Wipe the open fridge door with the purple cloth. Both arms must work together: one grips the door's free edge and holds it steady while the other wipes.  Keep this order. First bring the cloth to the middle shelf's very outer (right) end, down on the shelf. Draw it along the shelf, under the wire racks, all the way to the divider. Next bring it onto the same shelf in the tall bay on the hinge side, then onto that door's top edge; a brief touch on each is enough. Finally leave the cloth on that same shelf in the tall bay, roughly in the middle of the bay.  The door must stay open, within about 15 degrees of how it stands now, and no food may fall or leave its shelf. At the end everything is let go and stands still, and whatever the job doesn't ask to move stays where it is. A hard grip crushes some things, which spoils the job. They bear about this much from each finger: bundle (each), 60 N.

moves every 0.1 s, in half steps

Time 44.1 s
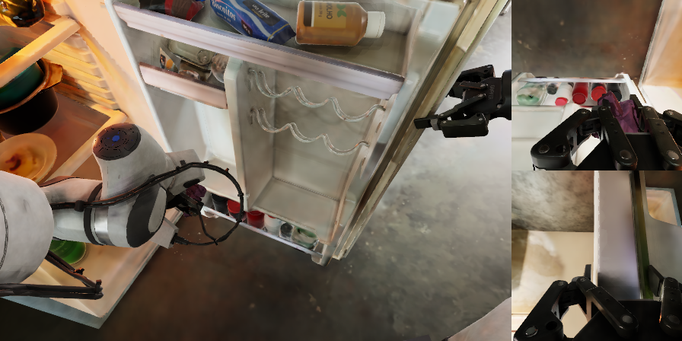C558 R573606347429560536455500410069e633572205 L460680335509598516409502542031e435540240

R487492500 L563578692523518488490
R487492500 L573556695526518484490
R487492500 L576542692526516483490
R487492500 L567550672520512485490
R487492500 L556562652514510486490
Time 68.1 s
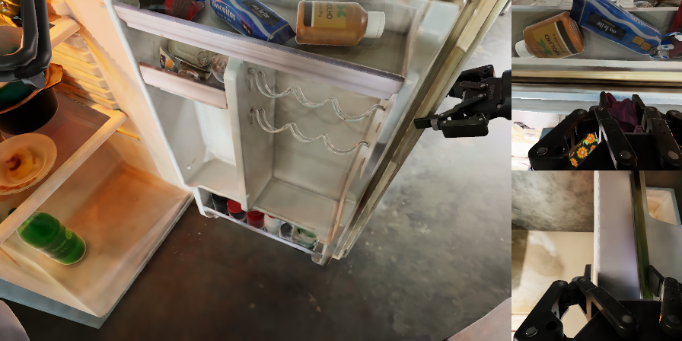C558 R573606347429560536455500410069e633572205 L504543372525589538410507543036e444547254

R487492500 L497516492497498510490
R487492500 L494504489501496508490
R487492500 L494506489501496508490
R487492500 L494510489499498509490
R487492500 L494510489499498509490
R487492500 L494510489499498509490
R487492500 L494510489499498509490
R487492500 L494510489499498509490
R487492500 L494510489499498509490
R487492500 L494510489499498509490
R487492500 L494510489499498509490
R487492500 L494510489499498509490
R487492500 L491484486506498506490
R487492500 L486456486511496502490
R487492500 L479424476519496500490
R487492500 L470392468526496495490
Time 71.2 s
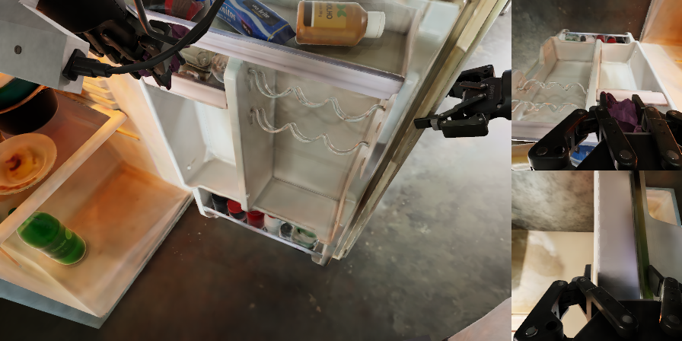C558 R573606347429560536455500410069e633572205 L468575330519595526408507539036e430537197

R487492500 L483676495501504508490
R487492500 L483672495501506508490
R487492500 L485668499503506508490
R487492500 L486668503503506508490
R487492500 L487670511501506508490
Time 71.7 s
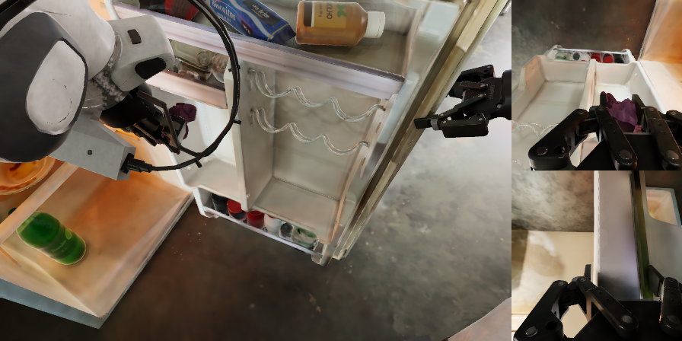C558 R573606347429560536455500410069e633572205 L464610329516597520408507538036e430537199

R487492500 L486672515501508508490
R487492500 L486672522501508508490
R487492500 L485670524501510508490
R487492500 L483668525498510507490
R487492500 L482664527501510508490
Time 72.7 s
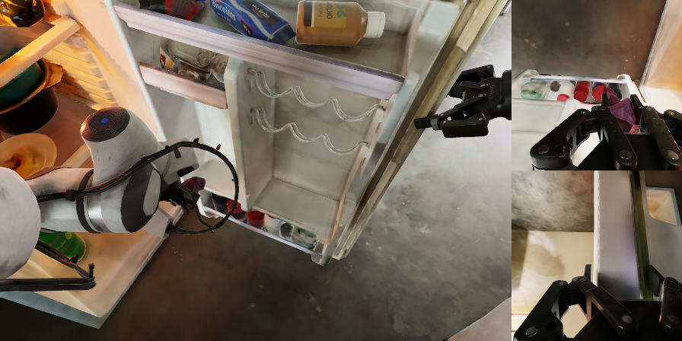C558 R573606347428560536455500410069e633572205 L458676335511599512408506539032e434540238

R487492500 L545594628522520496490
R487492500 L561570644525520493490
R487492500 L571546649528520490490
R487492500 L576530649530518488490
R487492500 L572528638528516488490
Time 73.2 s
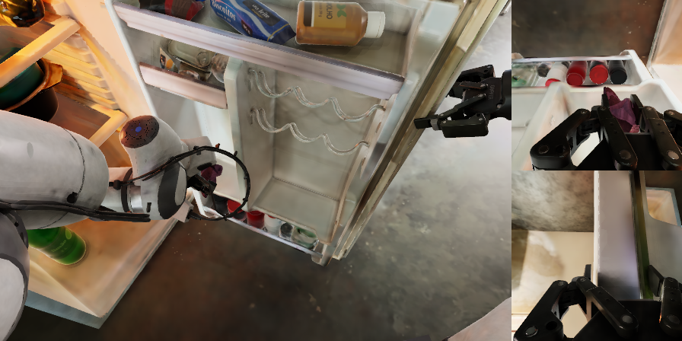C558 R573606347428560536455500410069e633572205 L466692357516596522411504546032e436552262

R487492500 L568530629525516487490
R487492500 L557546603520514491490
R487492500 L549558580514510493490
R487492500 L537560557509508497490
R487492500 L534554541506508498490
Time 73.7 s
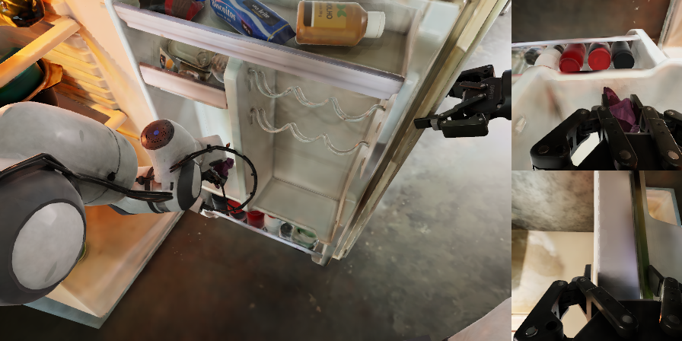C558 R573606347428560536455500410069e633572205 L472705368520595525413505549032e437564276

R487492500 L531534534506508500490
R487492500 L528516531509508501490
R487492500 L524498527509508501490
R487492500 L522498522509508501490
R487492500 L520498521508506499490
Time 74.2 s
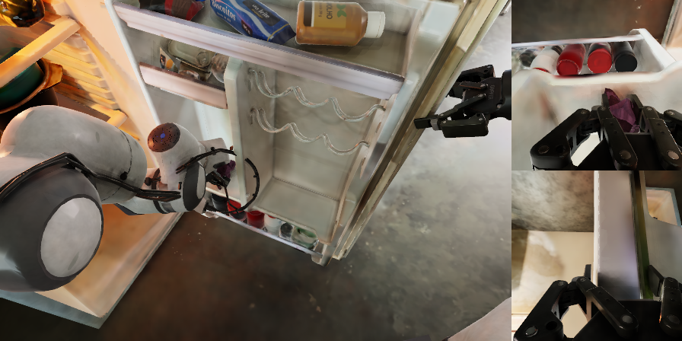C558 R573606347428560536455500410069e633572205 L473709370520595525413505549032e438568279

R487492500 L520498521508506499490
R487492500 L520498521508506499490
R487492500 L520498521508506499490
R487492500 L520498521508506499490
R487492500 L520498521508506499490
R487492500501498502519 L520498521508506499538
R487492500501498502519 L520498521508506499538
R487492500501498502519 L520498521508506499538
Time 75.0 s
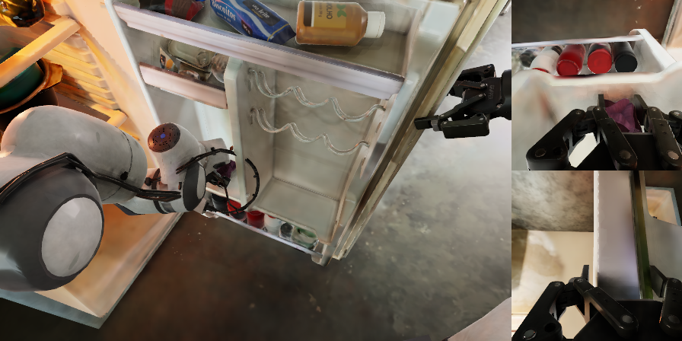C558 R572606347428560535456500410080e633572205 L473710370520595525413505549047e438569279

R488492502500498500514 L520496521508506499529
R496496501 L519488519508506499516
R503498501 L515484514506506500500
R507498502 L510482505504504501500
R509498501 L504486501
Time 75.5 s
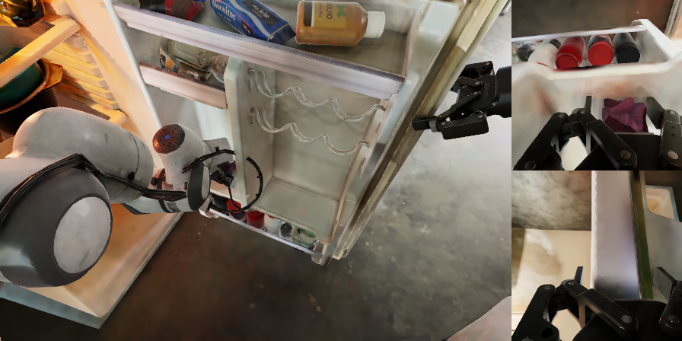C558 R570605347428560535457500410088e634572206 L476710373521594528414504551070e439571280

R508500499 L499490496
R506500500 L495492493
R506502498 L495492493
R504502499 L495492493
R503504497 L495494493
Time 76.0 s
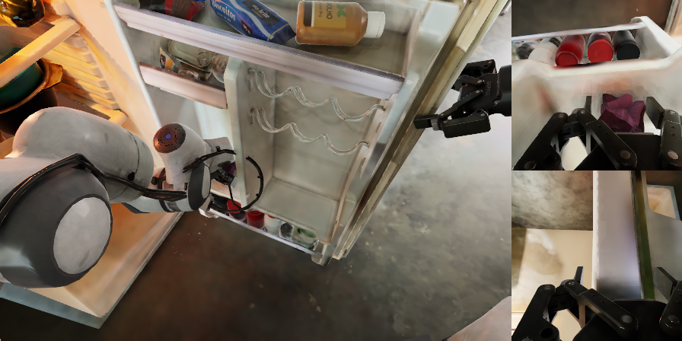C558 R571605348428560535456500410088e633572206 L476709374521594528415503552070e439570280

R527500486 L486476473500502500500
R548494475 L478458455501502497500
R572490464 L466436433505502496500
R587486457 L456420418507500495500
R578486458 L451418409505498496500
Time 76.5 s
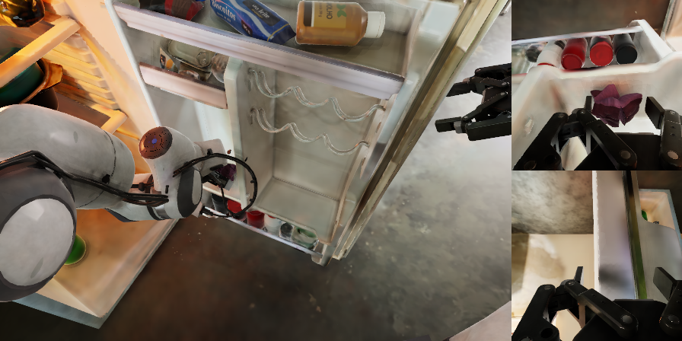C558 R579604345429561534455497411088e631572203 L473703368522593530415503552070e434564276

R566486460506496500500 L450420405505496496500
R541492471509494501500 L458434417
R519498481509494501500 L465446430504496499500
R506502487508494499500 L476466455
R500504489506494500500 L488482477
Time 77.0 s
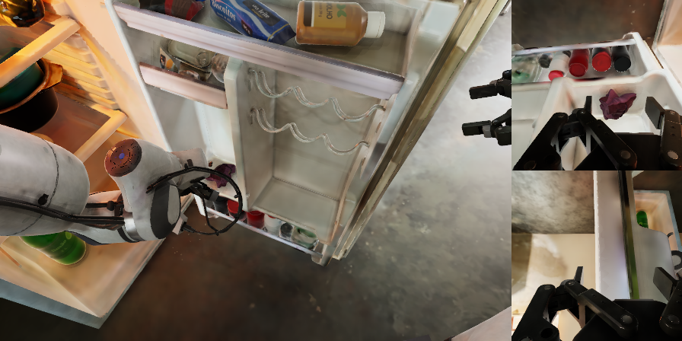C558 R587601341429560535454498411088e630575198 L466691354523592533414503552070e427552263

R499504490506494500500 L495492491
R499504490506494500500
R497504492506494500500 L501498504
R495502493504496501500 L501498504
R494500496 L501498504
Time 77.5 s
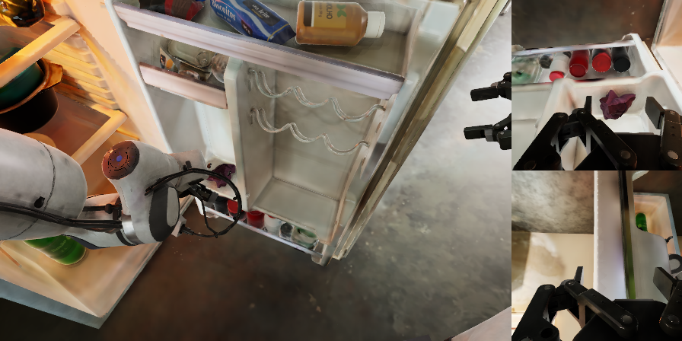C558 R588602340429561535456500410088e630576198 L466690353523591533414503551070e427551262

R493500498
R496500501
R497500503
R499500504
R499500504
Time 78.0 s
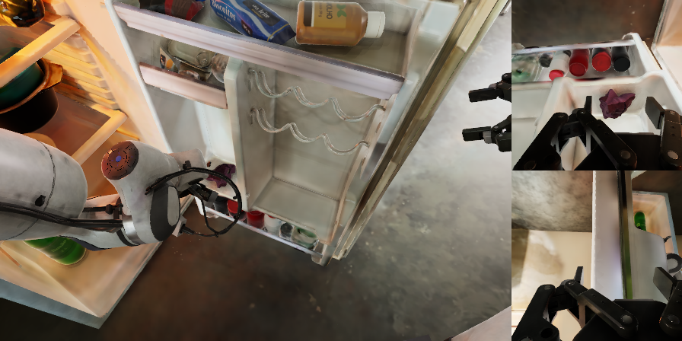C558 R587602339428560535457500410088e631578197 L466690353523591534414503551070e427551262

R501500504
R503500503
R503500503
R503500503
R503500503
R503500503
R503500503
R503500503
R503500503
R503500503
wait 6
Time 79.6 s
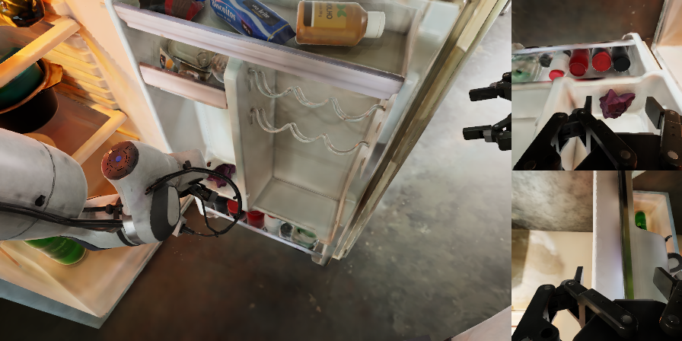C558 R587602340428560535456500410088e631578197 L466690353523591534414503551070e427551262

hold
hold
hold
hold
hold
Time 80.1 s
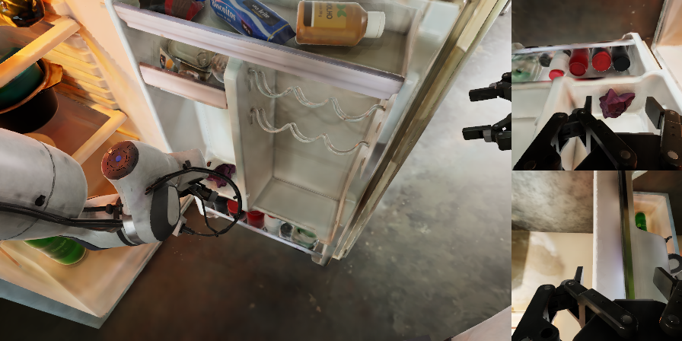C558 R587602340428560535456500410088e631577198 L466690353523591534414503551070e427551262

hold
hold
hold
hold
hold
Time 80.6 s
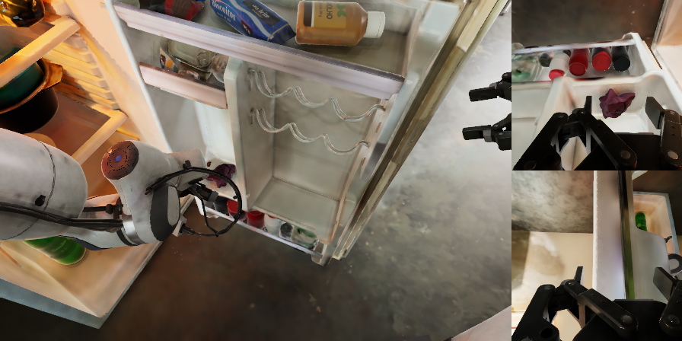C558 R587602340428560535456500410088e631577198 L466690353523591534414503551070e427551262

done
